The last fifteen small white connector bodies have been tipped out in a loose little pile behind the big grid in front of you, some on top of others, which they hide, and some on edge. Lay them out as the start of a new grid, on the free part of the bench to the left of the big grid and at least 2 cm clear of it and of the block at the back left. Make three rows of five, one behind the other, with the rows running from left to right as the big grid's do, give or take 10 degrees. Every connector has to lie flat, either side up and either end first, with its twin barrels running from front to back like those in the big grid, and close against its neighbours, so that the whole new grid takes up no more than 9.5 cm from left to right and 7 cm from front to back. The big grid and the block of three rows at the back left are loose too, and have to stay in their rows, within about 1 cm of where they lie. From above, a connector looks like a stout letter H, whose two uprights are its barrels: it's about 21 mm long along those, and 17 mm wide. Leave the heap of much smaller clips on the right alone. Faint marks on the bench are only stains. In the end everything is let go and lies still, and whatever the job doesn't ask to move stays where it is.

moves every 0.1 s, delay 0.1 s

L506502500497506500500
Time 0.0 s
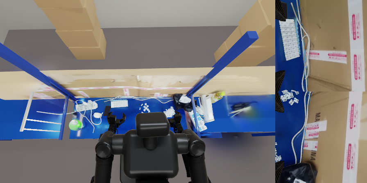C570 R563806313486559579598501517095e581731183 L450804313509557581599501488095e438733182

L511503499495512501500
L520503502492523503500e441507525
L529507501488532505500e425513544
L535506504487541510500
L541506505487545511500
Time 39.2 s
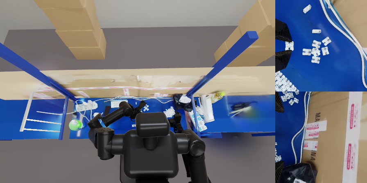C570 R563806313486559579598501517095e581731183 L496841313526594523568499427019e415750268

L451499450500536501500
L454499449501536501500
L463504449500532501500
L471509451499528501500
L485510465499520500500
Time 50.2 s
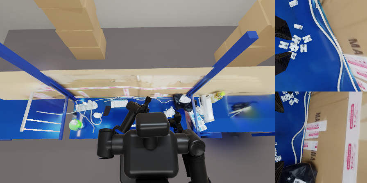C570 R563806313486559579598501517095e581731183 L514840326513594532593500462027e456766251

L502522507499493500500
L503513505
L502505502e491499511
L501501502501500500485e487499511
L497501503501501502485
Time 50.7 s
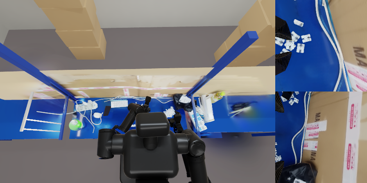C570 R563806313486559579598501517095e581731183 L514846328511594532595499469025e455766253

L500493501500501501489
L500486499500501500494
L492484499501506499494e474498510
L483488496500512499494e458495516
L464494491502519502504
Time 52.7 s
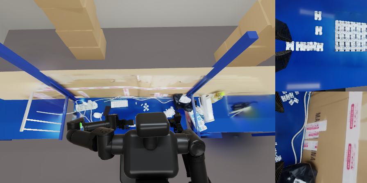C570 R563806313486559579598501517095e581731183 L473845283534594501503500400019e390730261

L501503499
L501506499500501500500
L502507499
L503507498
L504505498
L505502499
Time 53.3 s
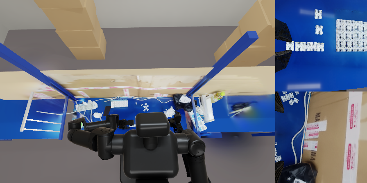C570 R563806313486559579598501517095e581731183 L473847283534594501502500400019e391732261

L503500499500501500514
L501500499500501500506
L501492499
L501485500
L502481507500497499500
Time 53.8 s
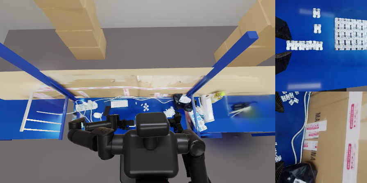C570 R563806313486559579598501517095e581731183 L474845282534594500501500400025e392732262

L502480515500493500500
L512488530501487500500
L523495539501482499500
L535498546501478499500
L540499550500476500500
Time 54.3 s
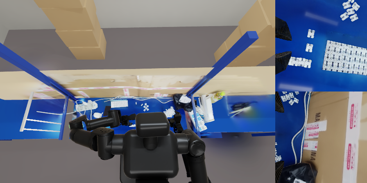C570 R563806313486559579598501517095e581731183 L481841297532594509528500404025e399738263

L548498549500475499500
L549499548501474499500e564549496
L547499536500477498500e565542490
L544500524499479498500
L531501512499485499500
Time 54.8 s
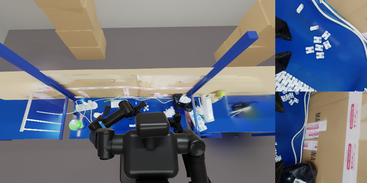C570 R563806313486559579598501517095e581731183 L503840320524594524566502424025e424757264

L524501502498490498500
L509502499499495499500
L504500498e500499502
Le497498504
hold
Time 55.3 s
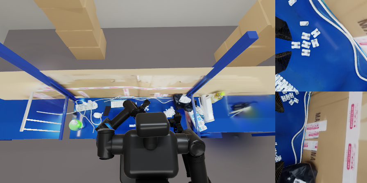C570 R563806313486559579598501517095e581731183 L509840320524594524572500430025e434762262

hold
hold
hold
hold
L503507502
L505513504
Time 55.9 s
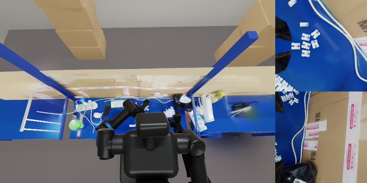C570 R563806313486559579598501517095e581731183 L509841321524594525572500431025e435762263

L505518505
L506519505
L503512503e501497511
L502505501e498496510
L498501503500501501485
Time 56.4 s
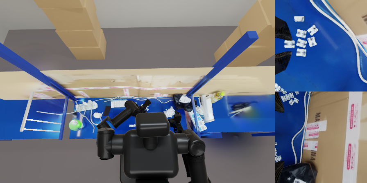C570 R563806313486559579598501517095e581731183 L511848322524594525572500430025e436761266

L499500501500500501485
L499492500500500500488
L499484498499500500495
L486483499500493500495
L475486499501486500494
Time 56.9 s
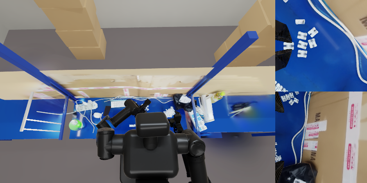C570 R563806313486559579598501517095e581731183 L509843323523594526574500433016e434761261

L455495483500475500504e481506451
L442499472499466499500e478503431
L441508459498463500500
L451510454498463499500
L474511458498472499500
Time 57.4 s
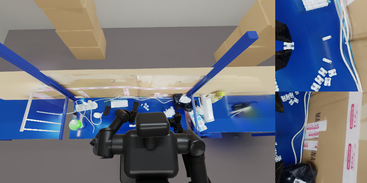C570 R563806313486559579598501517095e581731183 L483842311505593535599500485016e429762237

L491510468498480500500
L502504483499490499500
L501501493
hold
L499499502
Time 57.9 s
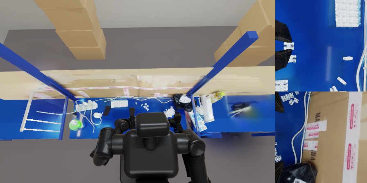C570 R563806313486559579598501517095e581731183 L481845303499594534600500502016e431760222

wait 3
L500502501
L500505502
L500508502
L500509501500499500500
L501505500500499500514
L501502498
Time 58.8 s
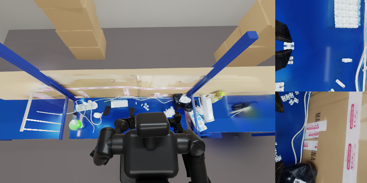C570 R563806313486559579598501517095e581731183 L481847304499594535600500503018e431761223

L501493498e495499503
L501485499499500500495e494499502
L502481506499497500500
L503481512499493500504
L519489520498486499506
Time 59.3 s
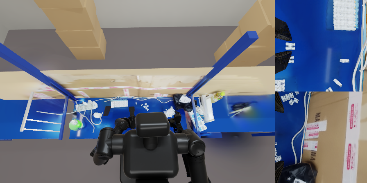C570 R563806313486559579598501517095e581731183 L481841305497595532600501508023e436762226

L534496526496480498505
L554500529495476497500e562512532
L563500531495475497500e548508549
L568499526495478497500
L564498523496480498500
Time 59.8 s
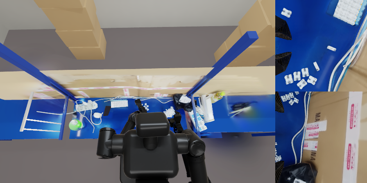C570 R563806313486559579598501517095e581731183 L505840318488597520586500550028e456766241

L548499515498487499500
L532499510500492501500
L515500504500497501500
L503499504
hold
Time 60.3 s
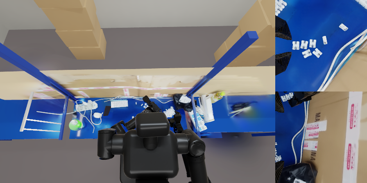C570 R563806313486559579598501517095e581731183 L520839323488598516578499563028e461764261

hold
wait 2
L499505500504500504500
L499510500509500507500
L500517501508501506500
L499522503505501505500
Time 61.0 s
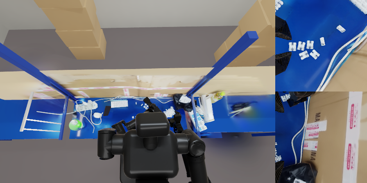C570 R563806313486559579598501517095e581731183 L520844322481595524578500563028e461763263

L497514506503501503500
L497504507503502502500
L499501503501500500485
L499501500500500500485
L500492500500500500488
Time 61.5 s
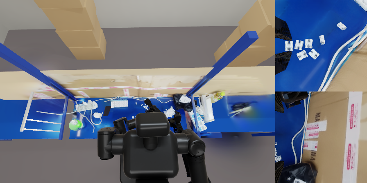C570 R563806313486559579598501517095e581731183 L519848324479594527578500563019e460762268

L501484499500500500494
L499483500501505499494
L495486501501509499494e476498511
L485493498500517500504e461496513
L481495498501525500500
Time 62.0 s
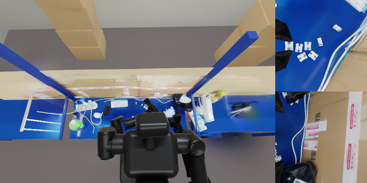C570 R563806313486559579598501517095e581731183 L516842323483594529586500551019e449760270

L472498493501533500500
L470498490501538500500
L463497488501543501500
L462497487500546500500
L459497487500547501500
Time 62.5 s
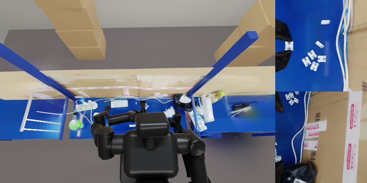C570 R563806313486559579598501517095e581731183 L501842315508594532598498480019e420750276

L458496488502548501500e453461507
L461496488502548501500e462464503
L462498486500546501500
L468497488500543501500
L469498489501540501500
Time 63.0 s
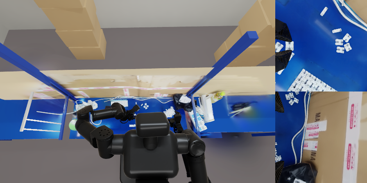C570 R563806313486559579598501517095e581731183 L482842308530594515547499412019e401732280

L478502488501533500500
L483506489500528501500
L492507491500520501500
L496507497501512500500e501501500
L500504497500506500500e500504497
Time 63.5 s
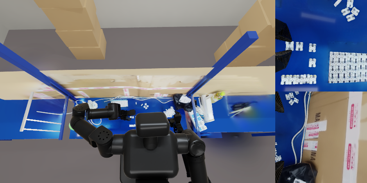C570 R563806313486559579598501517095e581731183 L476844303534594502503501400019e397724282

L500502498
hold
hold
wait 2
L501503500
L502505501
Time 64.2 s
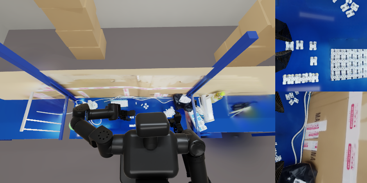C570 R563806313486559579598501517095e581731183 L475845303534594501502500400019e397725282

L503507501
L504507501
L506504501
L508502501
L510500501
